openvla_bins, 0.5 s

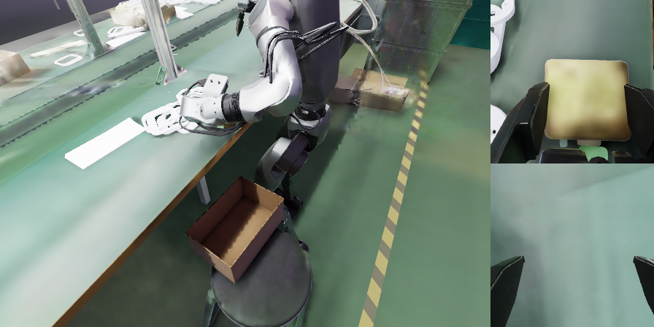R 11 -449 861, -28 90 34, -79 -42 44, 81. L -55 -134 689, 32 -9 94, 92 27 -29, 54. Camera 424, -4 -68 -73

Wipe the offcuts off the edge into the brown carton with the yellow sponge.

128 128 128 128 128 128 255 110 158 101 127 104 102 39
